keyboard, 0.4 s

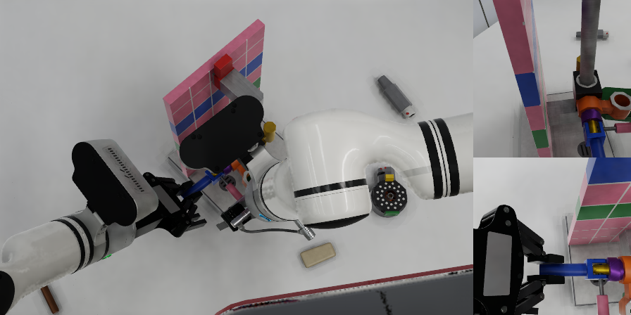R 12 728 212, -18 96 22, 76 -1 65, 9. L -64 725 226, 52 70 48, 65 4 -76, 12. Camera 831, 0 93 36, 100 0 0

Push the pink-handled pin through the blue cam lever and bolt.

R> a3 w4 x9 L> d1 x12
